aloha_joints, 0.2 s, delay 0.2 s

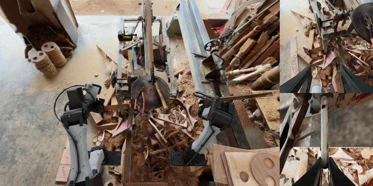R joints -26 120 42 25 19 63, 335 -478 -114, 36 -54 -76, -91 -5 -40, 12. L joints 14 57 69 -62 20 21, 259 258 228, 67 -19 -72, -26 -97 1, 50. Camera -89 41 923, 49 0 -87, 1 -100 1
[0.239, 0.991, 1.207, -1.081, 0.346, 0.367, 0.51, -0.446, 2.099, 0.730, 0.430, 0.337, 1.091, 0.13]

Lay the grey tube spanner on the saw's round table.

[0.239, 0.991, 1.207, -1.081, 0.346, 0.367, 0.51, -0.441, 1.857, 0.660, 0.279, 0.342, 1.093, 0.00]
